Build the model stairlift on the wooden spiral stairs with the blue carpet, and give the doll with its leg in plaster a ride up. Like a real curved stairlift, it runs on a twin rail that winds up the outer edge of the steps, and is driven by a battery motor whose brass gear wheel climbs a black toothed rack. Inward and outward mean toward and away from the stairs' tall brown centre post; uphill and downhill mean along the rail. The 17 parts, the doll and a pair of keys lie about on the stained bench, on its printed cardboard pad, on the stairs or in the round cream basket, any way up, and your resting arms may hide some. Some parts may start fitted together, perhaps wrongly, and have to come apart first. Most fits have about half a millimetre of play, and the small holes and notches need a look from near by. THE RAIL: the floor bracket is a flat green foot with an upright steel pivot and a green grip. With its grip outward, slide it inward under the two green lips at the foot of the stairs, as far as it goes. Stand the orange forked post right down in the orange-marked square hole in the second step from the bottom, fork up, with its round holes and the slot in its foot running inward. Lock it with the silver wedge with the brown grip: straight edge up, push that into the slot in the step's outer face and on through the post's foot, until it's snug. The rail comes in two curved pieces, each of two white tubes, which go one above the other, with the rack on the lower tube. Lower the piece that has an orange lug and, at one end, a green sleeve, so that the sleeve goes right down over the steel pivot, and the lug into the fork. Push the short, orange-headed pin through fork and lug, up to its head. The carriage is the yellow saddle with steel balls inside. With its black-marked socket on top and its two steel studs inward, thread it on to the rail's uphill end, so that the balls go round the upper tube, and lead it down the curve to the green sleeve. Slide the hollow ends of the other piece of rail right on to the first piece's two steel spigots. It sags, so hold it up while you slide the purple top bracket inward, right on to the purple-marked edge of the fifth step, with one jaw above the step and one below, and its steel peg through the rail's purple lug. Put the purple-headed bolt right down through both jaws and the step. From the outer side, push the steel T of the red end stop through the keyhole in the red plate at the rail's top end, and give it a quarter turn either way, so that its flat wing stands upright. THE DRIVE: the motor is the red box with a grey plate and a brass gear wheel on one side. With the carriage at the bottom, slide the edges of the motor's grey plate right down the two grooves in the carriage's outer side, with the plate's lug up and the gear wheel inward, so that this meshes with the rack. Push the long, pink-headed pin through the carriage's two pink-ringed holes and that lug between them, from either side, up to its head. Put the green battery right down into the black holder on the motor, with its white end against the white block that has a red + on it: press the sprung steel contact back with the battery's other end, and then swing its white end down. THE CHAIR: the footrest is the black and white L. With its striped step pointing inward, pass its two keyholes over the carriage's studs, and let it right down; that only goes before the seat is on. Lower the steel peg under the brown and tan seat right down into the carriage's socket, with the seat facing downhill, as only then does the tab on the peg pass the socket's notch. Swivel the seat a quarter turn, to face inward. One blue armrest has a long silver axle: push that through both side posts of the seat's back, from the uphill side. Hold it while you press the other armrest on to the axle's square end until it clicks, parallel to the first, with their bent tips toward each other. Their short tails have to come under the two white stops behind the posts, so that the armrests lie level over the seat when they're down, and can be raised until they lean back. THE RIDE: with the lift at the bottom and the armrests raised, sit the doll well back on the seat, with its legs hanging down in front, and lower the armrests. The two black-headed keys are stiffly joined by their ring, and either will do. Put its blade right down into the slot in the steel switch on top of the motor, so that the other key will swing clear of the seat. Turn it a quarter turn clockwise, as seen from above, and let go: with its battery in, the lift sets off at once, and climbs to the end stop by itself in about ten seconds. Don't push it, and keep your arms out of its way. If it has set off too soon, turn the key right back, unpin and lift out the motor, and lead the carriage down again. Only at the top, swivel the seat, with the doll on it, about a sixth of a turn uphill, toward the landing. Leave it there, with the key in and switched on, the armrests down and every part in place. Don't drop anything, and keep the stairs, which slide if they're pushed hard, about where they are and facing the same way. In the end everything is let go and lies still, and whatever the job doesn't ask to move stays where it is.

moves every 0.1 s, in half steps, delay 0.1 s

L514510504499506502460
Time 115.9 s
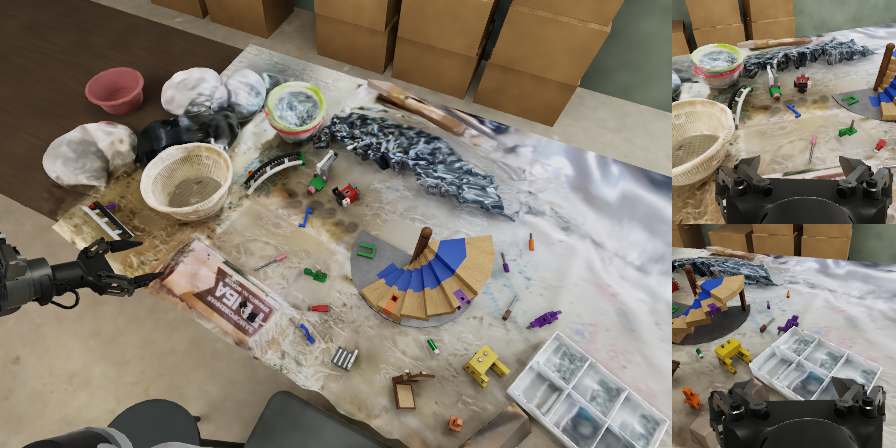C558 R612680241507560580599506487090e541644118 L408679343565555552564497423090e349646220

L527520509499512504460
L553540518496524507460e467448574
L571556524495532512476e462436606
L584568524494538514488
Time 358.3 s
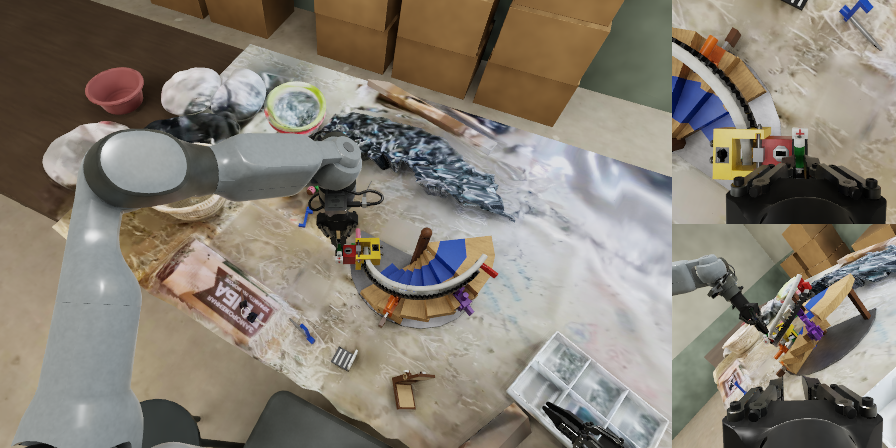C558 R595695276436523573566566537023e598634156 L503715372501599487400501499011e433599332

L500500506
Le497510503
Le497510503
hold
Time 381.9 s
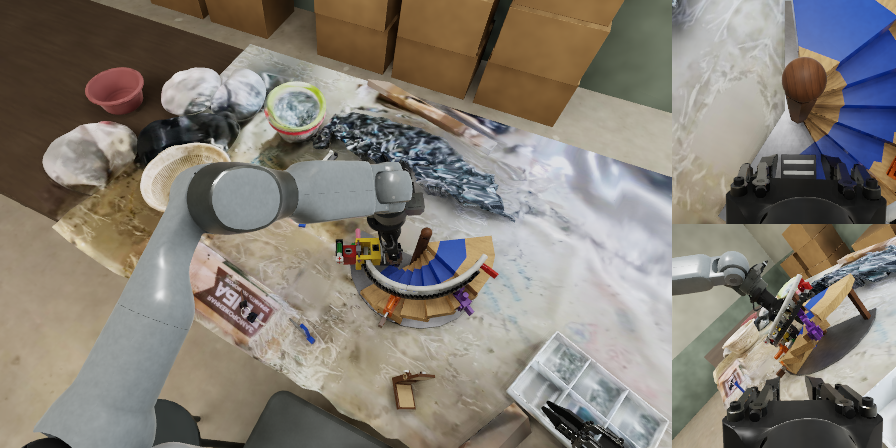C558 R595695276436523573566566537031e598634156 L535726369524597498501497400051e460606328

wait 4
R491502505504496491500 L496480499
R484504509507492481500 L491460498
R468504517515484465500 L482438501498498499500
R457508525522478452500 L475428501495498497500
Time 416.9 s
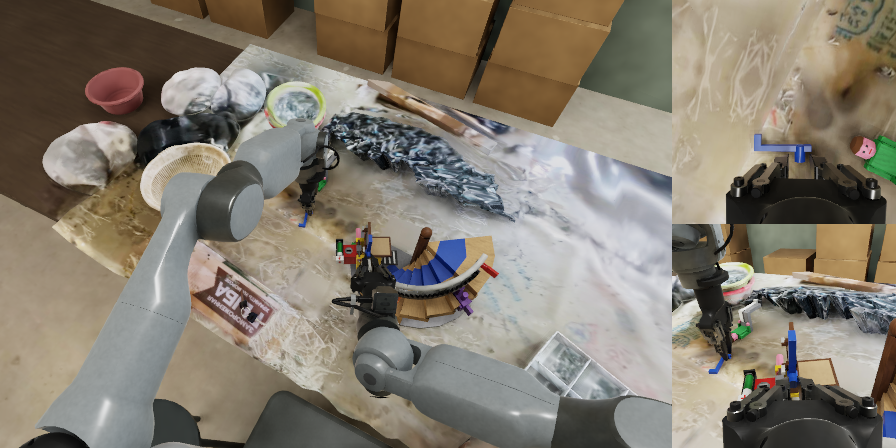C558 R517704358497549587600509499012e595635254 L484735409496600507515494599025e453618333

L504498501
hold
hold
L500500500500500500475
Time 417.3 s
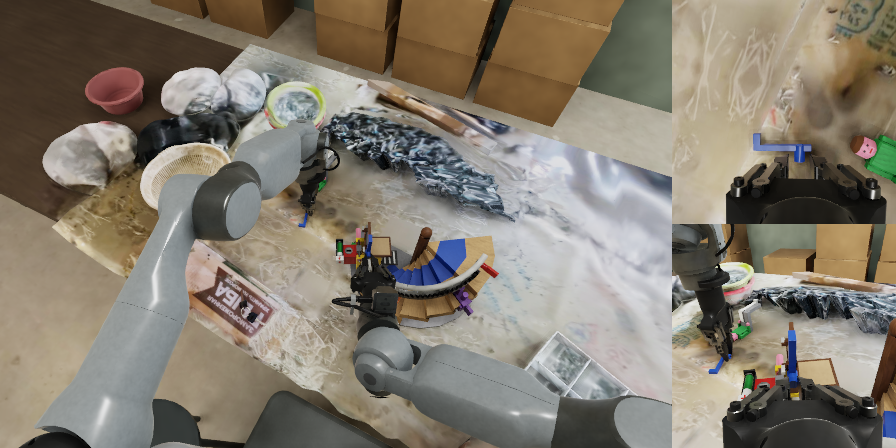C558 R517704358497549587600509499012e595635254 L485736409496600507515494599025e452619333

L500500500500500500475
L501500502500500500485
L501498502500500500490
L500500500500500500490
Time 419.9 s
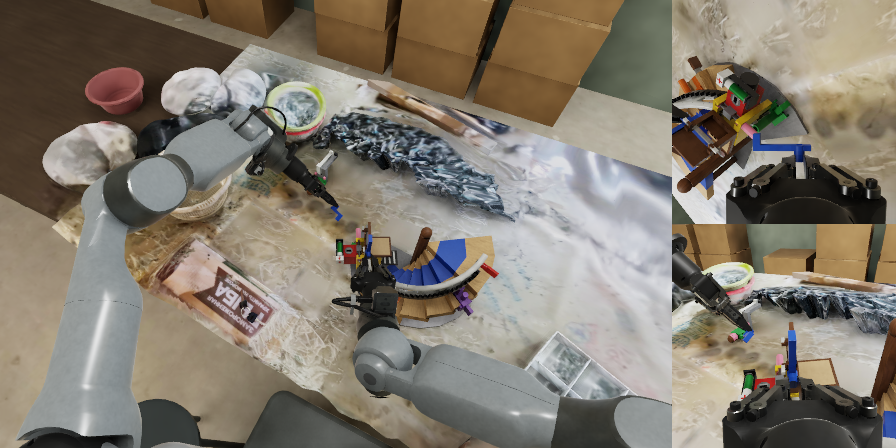C558 R517704358497549587600509499012e595635254 L503710399567571479462557573011e423620336

L535482478461466463490
L538486479459468464490
L537486477456470463490e476534496
L538490479456470463490e484534496
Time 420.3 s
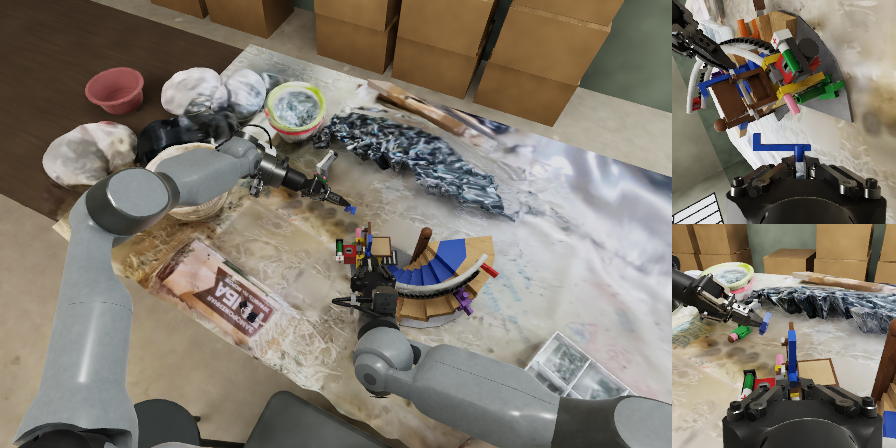C558 R517704358497549587600509499012e595635254 L510705397588544481467584542011e415627336

L535496476457472464490
L530500475460476470490
L531498477465478472490
L521496473476484480490
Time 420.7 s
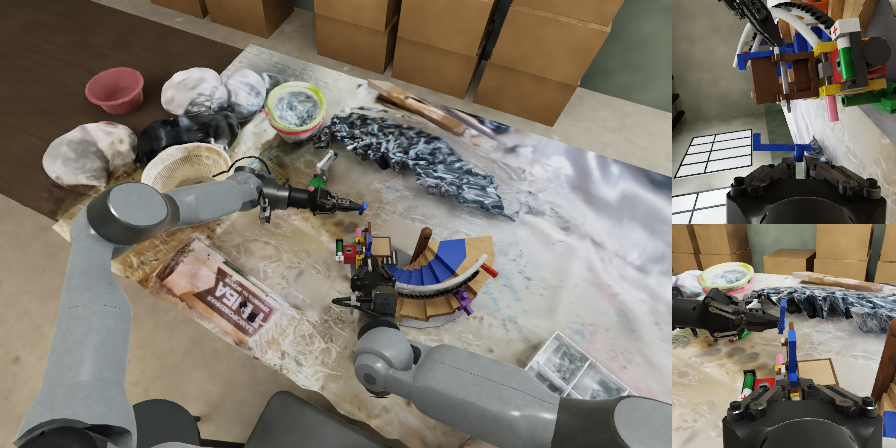C558 R517704358497549587600509499012e595635254 L517703394599514493487599508011e411634335

L512502463484492488490e494496500
L504500463492496494490e496484501
L502502462
L498498480
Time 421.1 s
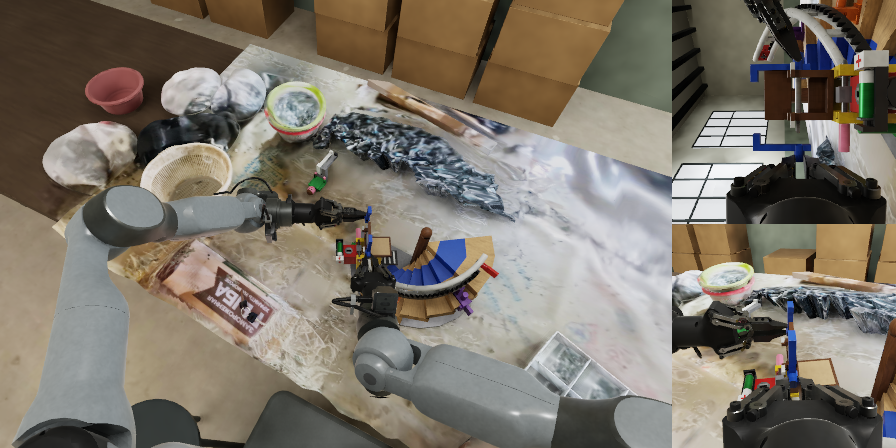C558 R517704358497549587600509499012e595635254 L519704388600508496492600500011e410634335

L498500494
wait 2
L498498501
L496498499502502499490
L496498499
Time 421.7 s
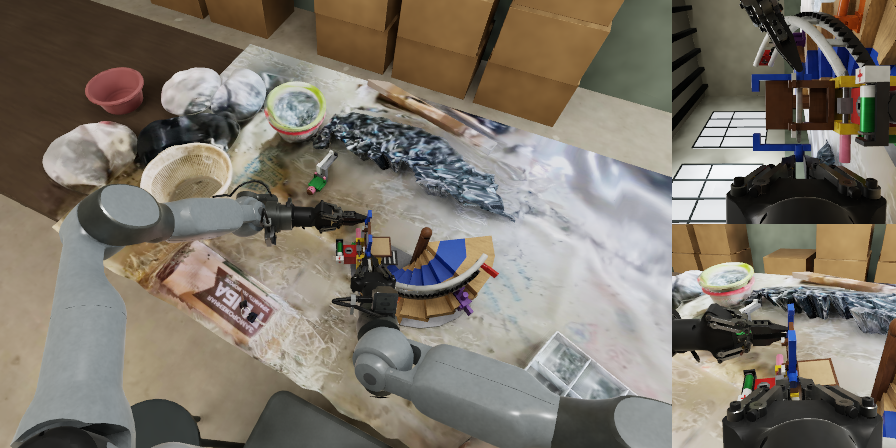C558 R517704358497549587600509499012e595635254 L519703386600508496492600500011e408633334

L496500501
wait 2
L499502496
L498502494
L498500492
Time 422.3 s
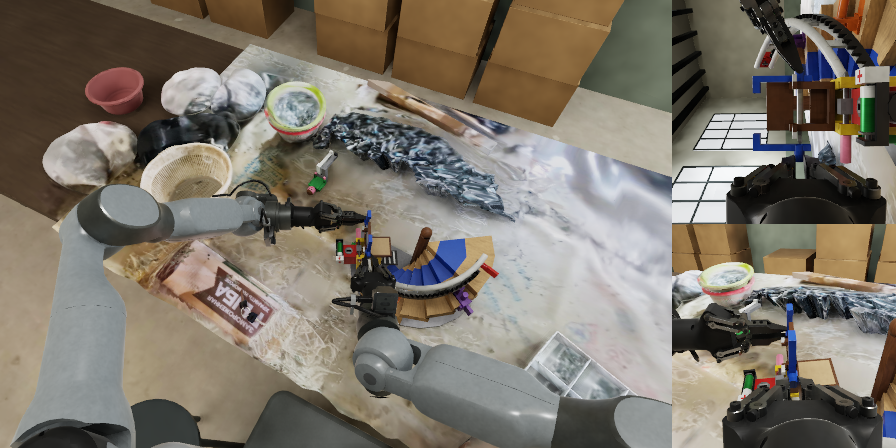C558 R517704358497549587600509499012e595635254 L518703386600508495492600501011e408633334

L498500492
L500500492
L500500492e509488504
L499500496e511488503
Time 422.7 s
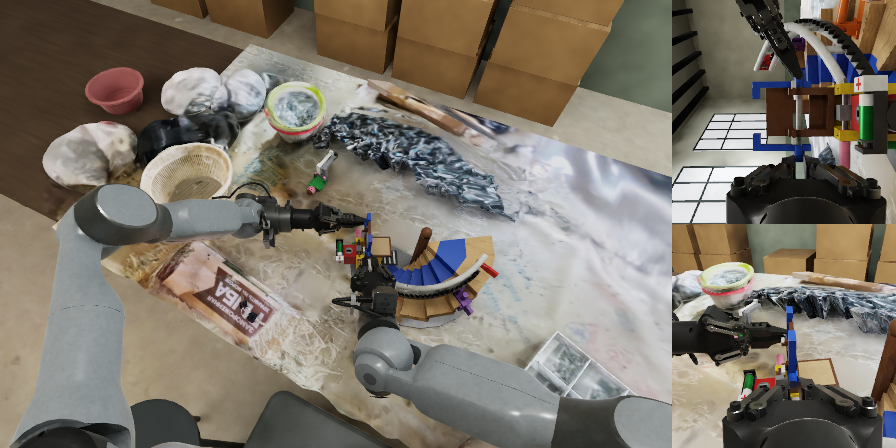C558 R517704358497549587600509499012e595635254 L518703384600508495492600501011e408632334

hold
hold
hold
L501500496
L500500492
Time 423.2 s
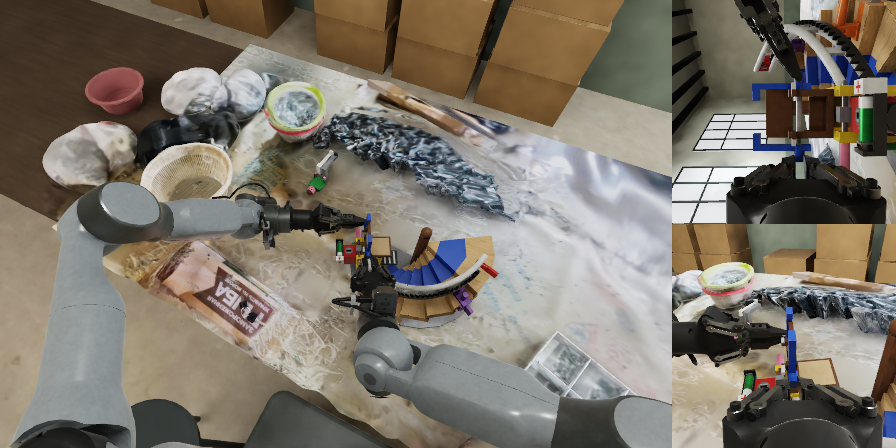C558 R517704358497549587600509499012e595635254 L518703384600508495492600501011e409631335

L500500492
L500500492
L500500492
L500500492
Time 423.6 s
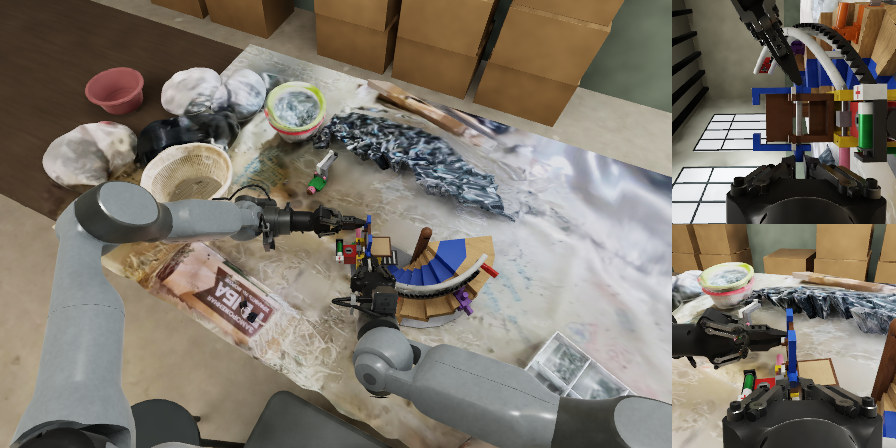C558 R517704358497549587600509499012e595635254 L518703382600508495492600501011e408630335

L501500496
Le507494502
Le507494502
hold
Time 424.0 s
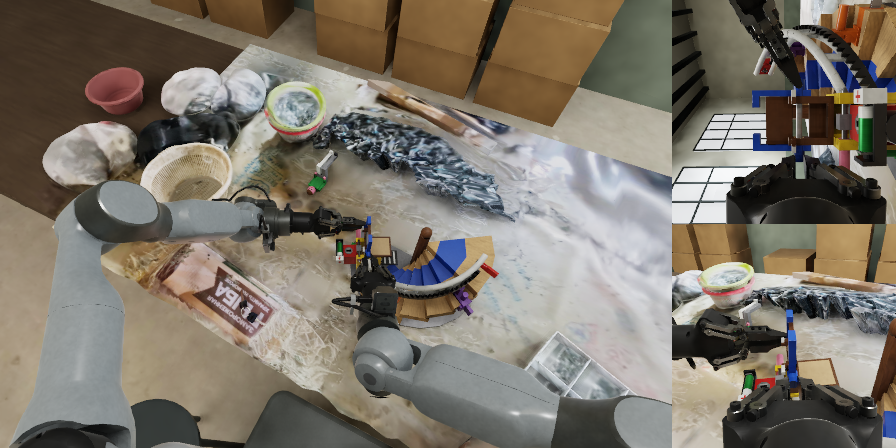C558 R517704358497549587600509499012e595635254 L518703382600508495492600501011e409630335

hold
hold
L499500498498500501515
L499500498498500501515
L500500500498500501512
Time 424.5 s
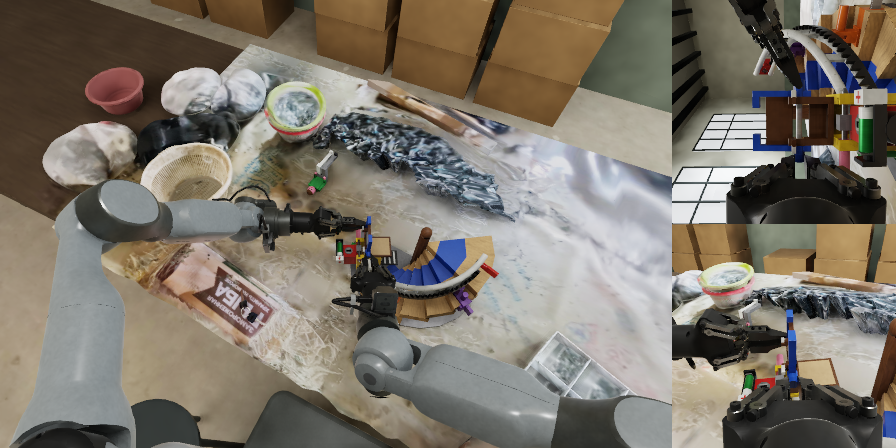C558 R517704358497549587600509499012e595635254 L518703381600508495492600500017e409629335

hold
hold
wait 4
L480498502
L461498501
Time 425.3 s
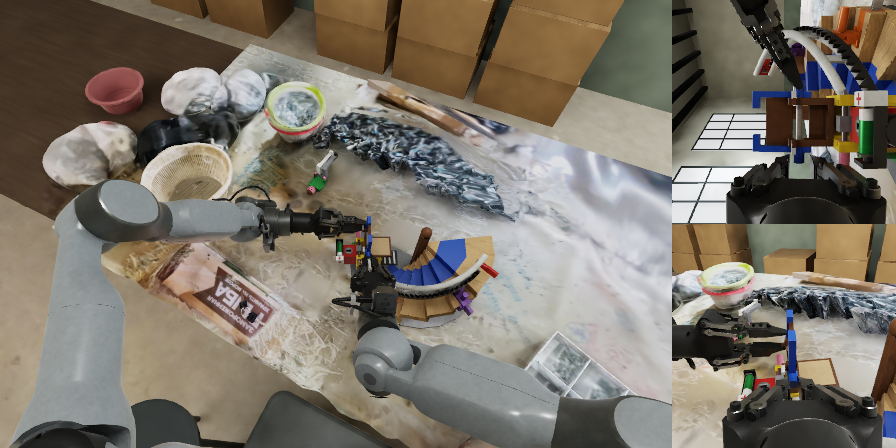C558 R517704358497549587600509499012e595635255 L518703382600508495492600500024e408629334

R502500499501500487490 L445500503502498501500
R502498499502500477490 L445502505505498503500
R496500499501498466490 L457506518515496508500
R494500502500498463490 L471512531525492514500
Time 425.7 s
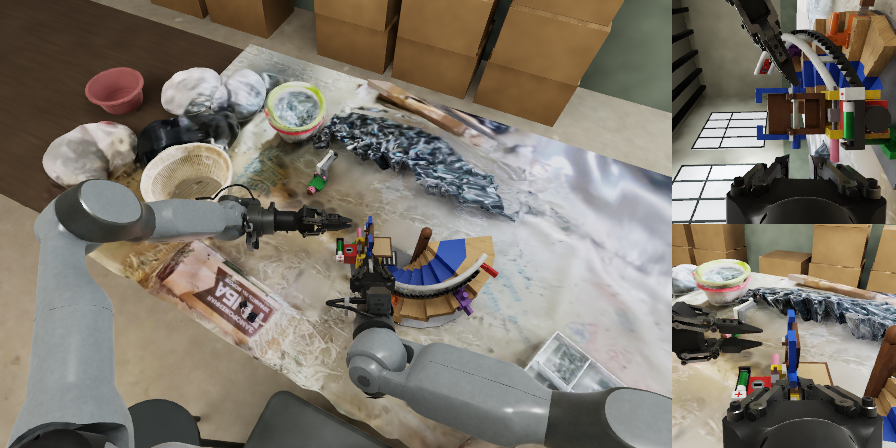C558 R518704357503549587600498498012e592634258 L508703383599510497490599503024e403627333

R492500500499498467490 L476516546536488523500
R492500500499500473490 L474522555544486529500
R494500502500500485490 L474518561548484530500
R494502502 L474520561546482531500
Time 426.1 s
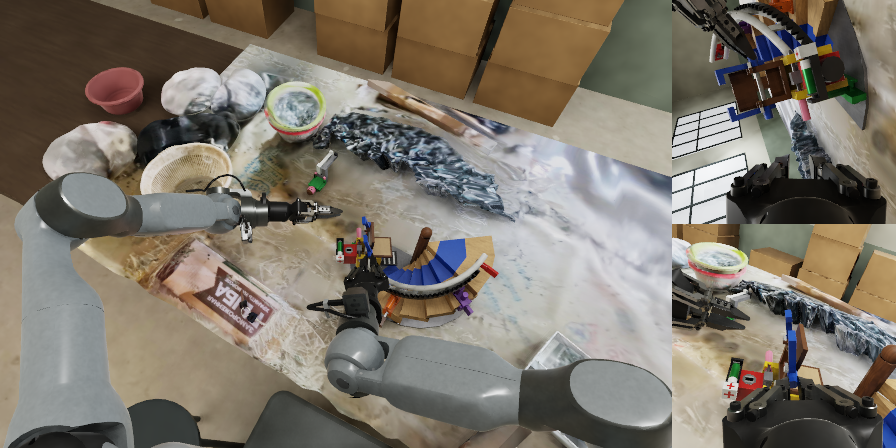C558 R517704358513548587597476498012e585631265 L501707396595529515468589532024e400621332

L473522560546482531500
L475522557546484531500
L476522555547484533500
L477520557547482533500
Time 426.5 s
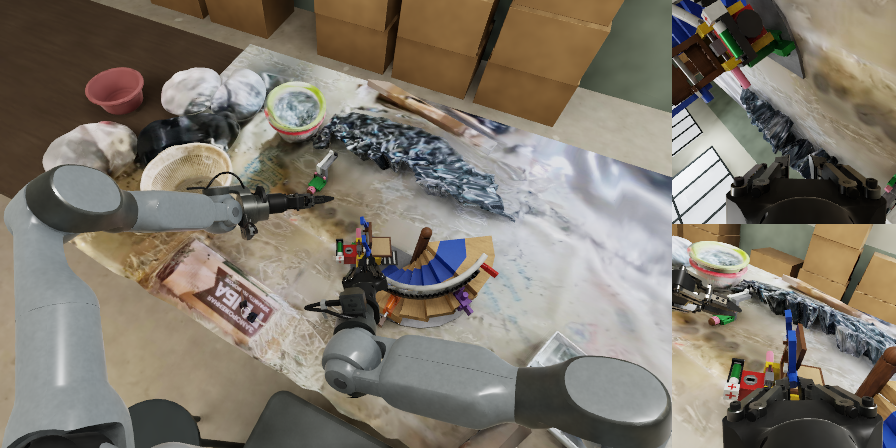C558 R517704358513547587597476498012e585631266 L495711409582540540443563553024e402617332

L476520555546482531500
L476522555546482531500e534510511
L473526551544480531500e539520512
L473526551544480529500
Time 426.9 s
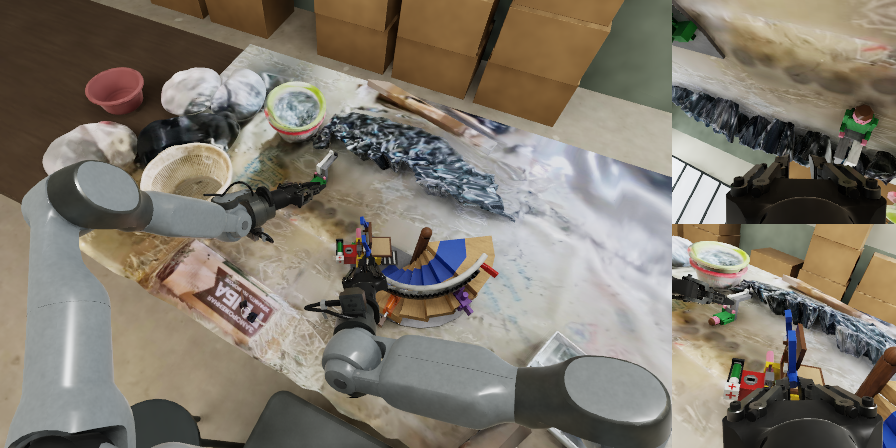C558 R517704358513547587597476498012e585631266 L490713420567539563426532559024e407617334

L480520545539484526500
L477522538534486524500
L480510531524488512500e463566494
L489508520514492506500
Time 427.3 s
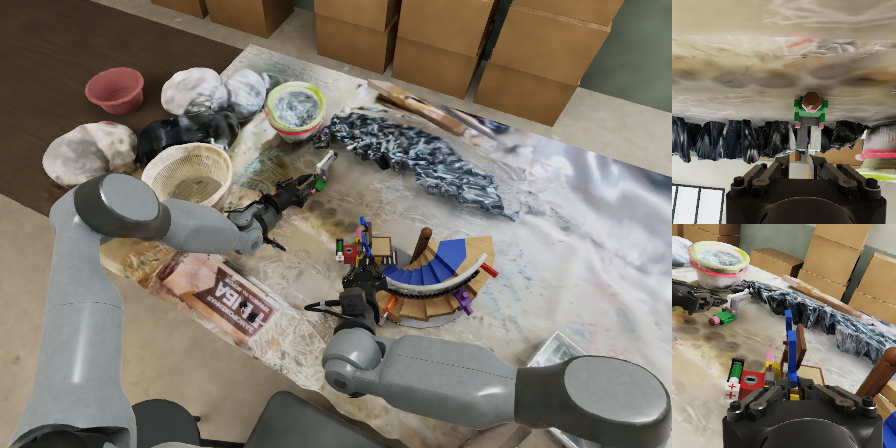C558 R517704358513547587597476498012e585631266 L485717429552530580416500554024e410626335

L497502511507496502500
L504502501e495512497
L503502497
hold
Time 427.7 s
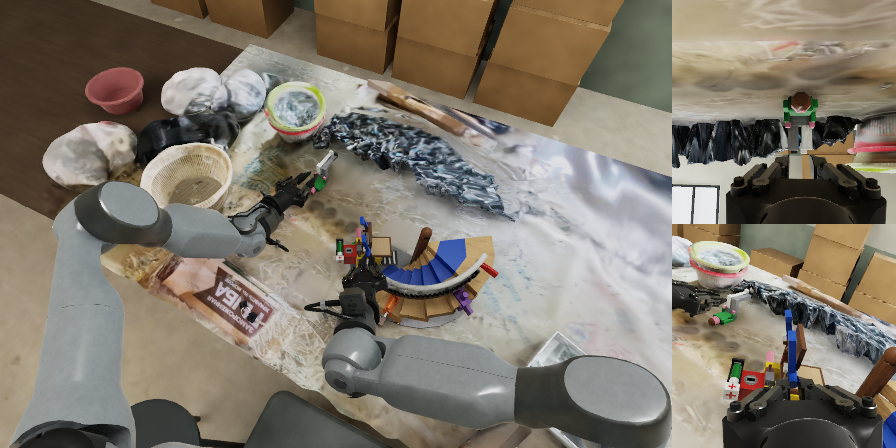C558 R517704358513547587597476498012e585631266 L485717431550528582415498553024e408630334

L499504498
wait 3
L501502498
hold
hold
R500500500500500500514 L501500498500502500526
R500500500500500500511 L501500498500502500526
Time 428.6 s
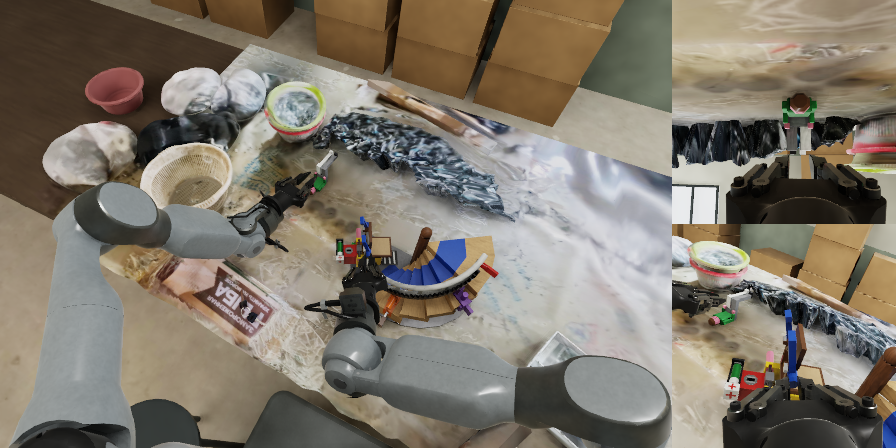C558 R517704358513547587597476498012e585631266 L485717430550528582415498553028e408630334

R500500500500500500509 L500500500500500500518
R498498499 L502500499500500500505
hold
hold
